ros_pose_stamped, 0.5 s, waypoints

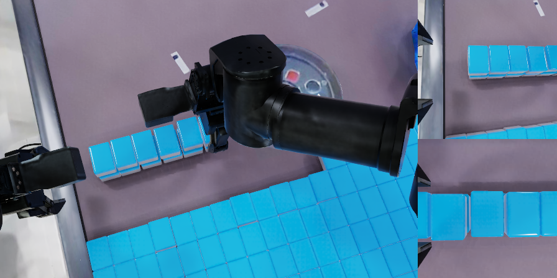R 473 -18 48, 0 12 -99, 100 4 0, 65. L 428 259 110, 23 -29 -93, -97 -1 -24, 66. Camera 158 64 925, 32 -8 -94, -25 -97 0
right_pose: {position: {x: 0.4729, y: -0.0183, z: 0.0485}, orientation: {x: -0.693, y: -0.719, z: -0.042, w: 0.043}}
right_gripper: {position: 0.0653}
left_pose: {position: {x: 0.4277, y: 0.2586, z: 0.1102}, orientation: {x: 0.683, y: -0.705, z: 0.190, w: 0.018}}
left_gripper: {position: 0.0656}

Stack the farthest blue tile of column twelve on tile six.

right_pose: {position: {x: 0.4611, y: -0.0404, z: 0.0962}, orientation: {x: -0.694, y: -0.718, z: -0.041, w: 0.042}}
right_gripper: {position: 0.0663}
left_pose: {position: {x: 0.4277, y: 0.2585, z: 0.1101}, orientation: {x: 0.683, y: -0.706, z: 0.189, w: 0.019}}
left_gripper: {position: 0.0661}
